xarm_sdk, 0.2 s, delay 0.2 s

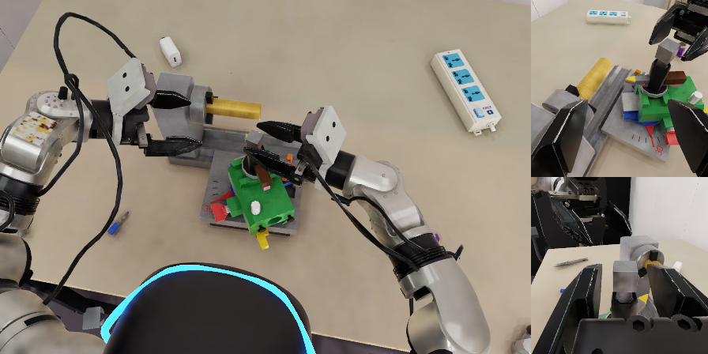R 350 61 206, 14 99 -2, 99 -14 0, 39. L 348 162 207, 49 -76 -43, -84 -55 2, 70. Camera 46 -38 710, 44 13 -89, 28 -96 0
right.set_servo_cartesian([349.8, 61.2, 205.7, -171.2, -88.9, 73.3])
right.set_gripper_position(406)
left.set_servo_cartesian([348.1, 161.9, 207.4, 177.3, -64.7, -54.4])
left.set_gripper_position(723)

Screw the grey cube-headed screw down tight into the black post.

right.set_servo_cartesian([351.6, 72.1, 205.5, -136.6, -88.9, 37.2])
right.set_gripper_position(167)
left.set_servo_cartesian([348.1, 161.8, 207.3, 177.1, -64.8, -54.2])
left.set_gripper_position(726)
